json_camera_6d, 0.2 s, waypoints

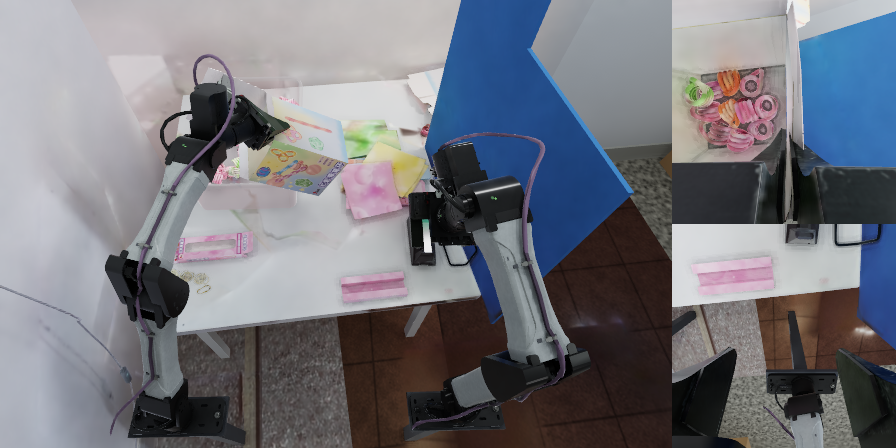R 208 33 778, 1 12 99, 100 -4 -1, 87. L -121 -222 879, 53 -48 70, 54 -45 -72, 3. Camera 976, 0 -54 -84
{"right": {"position": [0.208, 0.033, 0.778], "rotation": [-0.036, -0.993, 0.116, 0.999, -0.036, -0.005], "gripper": 0.087}, "left": {"position": [-0.121, -0.222, 0.879], "rotation": [-0.658, -0.753, -0.020, 0.535, -0.448, -0.716], "gripper": 0.003}}

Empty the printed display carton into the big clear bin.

{"right": {"position": [0.208, 0.033, 0.778], "rotation": [-0.036, -0.993, 0.116, 0.999, -0.037, -0.005], "gripper": 0.087}, "left": {"position": [-0.141, -0.271, 0.910], "rotation": [-0.772, -0.629, 0.092, 0.289, -0.476, -0.831], "gripper": 0.000}}
